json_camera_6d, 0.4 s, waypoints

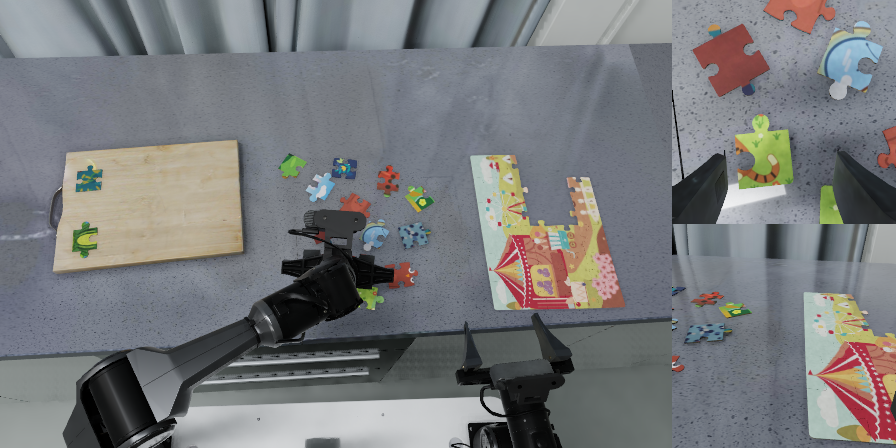R 259 161 796, -9 -84 53, 99 -11 -1, 104. L 6 66 844, 5 -7 100, 100 7 -5, 55. Camera 859, 3 -41 -91
{"right": {"position": [0.259, 0.161, 0.796], "rotation": [-0.066, -0.528, -0.846, 0.994, -0.112, -0.008], "gripper": 0.104}, "left": {"position": [0.006, 0.066, 0.844], "rotation": [0.071, -0.995, -0.070, 0.996, 0.074, -0.048], "gripper": 0.055}}

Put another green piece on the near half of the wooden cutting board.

{"right": {"position": [0.260, 0.161, 0.796], "rotation": [-0.067, -0.528, -0.847, 0.994, -0.112, -0.009], "gripper": 0.104}, "left": {"position": [-0.009, 0.065, 0.897], "rotation": [0.134, -0.984, -0.114, 0.991, 0.133, 0.014], "gripper": 0.055}}
